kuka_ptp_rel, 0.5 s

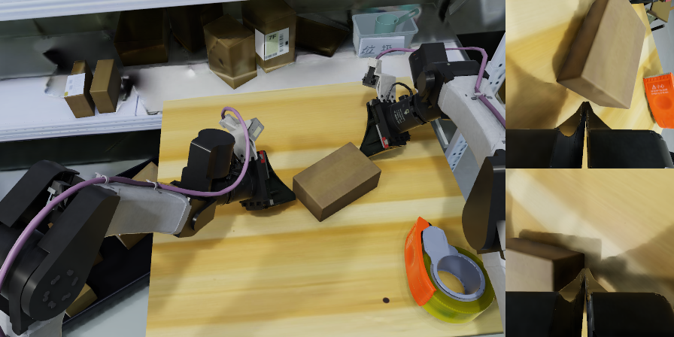R joints 4 160 149 -64 -42 -17, 534 -161 116, 15 69 -71, 51 -67 -54, 0. L joints -27 122 65 28 26 -36, 418 -11 137, 50 -75 -44, -36 -64 68, 0. Camera -2 -3 794, 59 8 -81, 5 -100 -6

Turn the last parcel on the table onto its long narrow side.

R: PTP_REL {A1 0.09, A2 -0.53, A3 -0.94, A4 0.52, A5 0.05, A6 0.26}
L: PTP_REL {A1 0.03, A2 0.08, A3 0.26, A4 -0.18, A5 0.06, A6 0.01}
L: GRIP(0.5)
